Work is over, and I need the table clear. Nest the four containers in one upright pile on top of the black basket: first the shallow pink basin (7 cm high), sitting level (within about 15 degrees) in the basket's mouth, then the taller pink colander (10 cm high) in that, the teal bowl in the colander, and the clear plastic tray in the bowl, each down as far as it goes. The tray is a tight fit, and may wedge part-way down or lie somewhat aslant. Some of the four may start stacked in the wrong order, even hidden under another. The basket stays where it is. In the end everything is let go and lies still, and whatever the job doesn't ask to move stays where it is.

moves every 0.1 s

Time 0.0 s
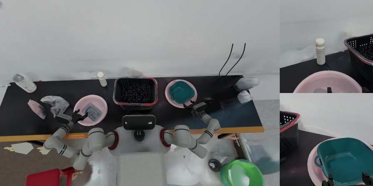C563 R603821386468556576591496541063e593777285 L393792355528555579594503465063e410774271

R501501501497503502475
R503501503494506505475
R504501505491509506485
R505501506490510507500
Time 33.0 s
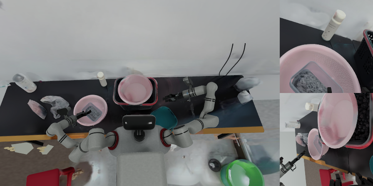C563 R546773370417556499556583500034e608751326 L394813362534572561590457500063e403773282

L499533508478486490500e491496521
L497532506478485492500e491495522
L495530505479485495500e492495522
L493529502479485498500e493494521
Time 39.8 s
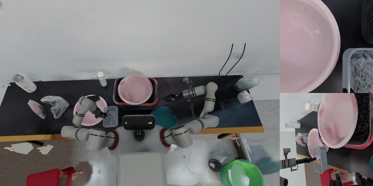C563 R546773370417556499556583500034e608751326 L429820352516599502599484505003e394761309

L525518498500511501498e505502508
L528518496499511500498e505501509
L524520500500509500498
L523525501500508501498
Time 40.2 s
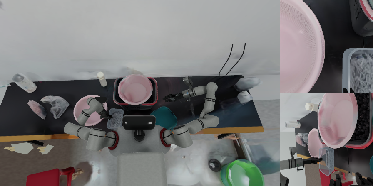C563 R546773370417556499556583500034e608751326 L439829351515599499598485491003e397764312

L525525500500509500498
L520526501500507500498
L514527501500504500498
L511524500500503500498
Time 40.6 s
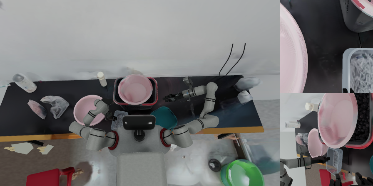C563 R546773370417556499556583500034e608751326 L446839351514599497597486482003e402768314

L509518500500502500498
L505515500
L502513500
L501511499
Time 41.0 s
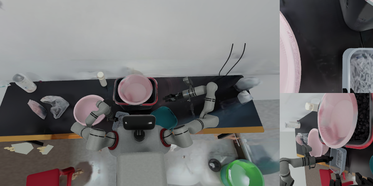C563 R546773370417556499556583500034e608751326 L447845352514599497597486481003e404770313

L501509499
L501507500
L501506500
L502506499
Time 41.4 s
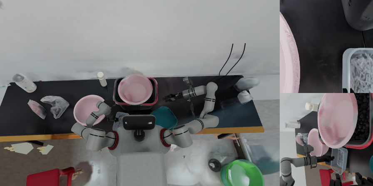C563 R546773370417556499556583500034e608751326 L447848352514599497597486481003e404771312

L501506499
L501506499
L501504500
L501502499
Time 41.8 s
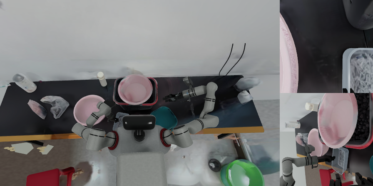C563 R546773370417556499556583500034e608751326 L447850352514599497597486481003e405772312

hold
hold
hold
L501501500499501500523
L501501500499501500523
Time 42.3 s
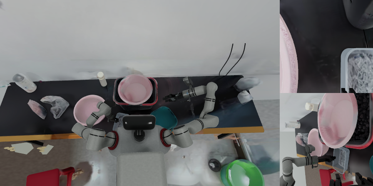C563 R546773370417556499556583500034e608751326 L447850352514599496597485481015e405772312

L501500500500500500516
hold
hold
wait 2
L497486500
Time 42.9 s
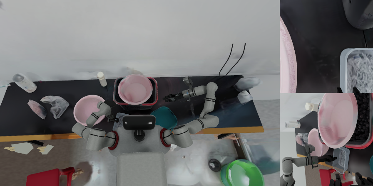C563 R546773370417556499556583500034e608751326 L448849351514599496597485481024e405771312

L496472501
L491470507502501503500
L487475509502501507500
L485484513503502511500
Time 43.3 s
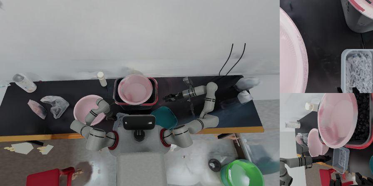C563 R546773370417556499556583500034e608751326 L444839353508600498598492480024e403768317

L484491516504503513500
L481489517505503515500
L480484519505502516500
L482477520505503517500
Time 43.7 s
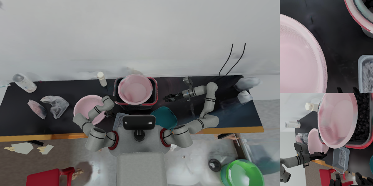C563 R546773370417556499556583500034e608751326 L436833360485599503596515477024e407764327

L483472519505503517500
L486475516504502514500
L487481513503502512500e506476523
L491494508501501507500e498479515
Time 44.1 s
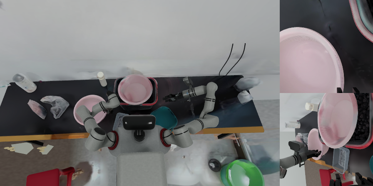C563 R546773370417556499556583500034e608751326 L430825365467594507591534476024e411757337

L494501506
L496504502
L496504502
L495504502501500501500e495491503
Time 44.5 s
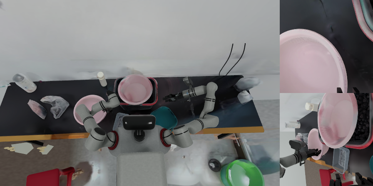C563 R546773370417556499556583500034e608751326 L428827366466594508591535476024e410755338

L496504501e495489504
L497503502
L498502502
L498501501
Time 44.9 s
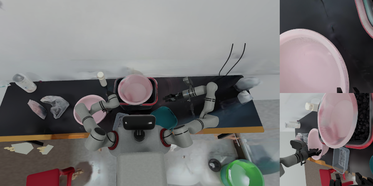C563 R546773370417556499556583500034e608751326 L428828367466594508590535475024e409753338

hold
hold
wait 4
L497508501500499501514
L493515502501499501514
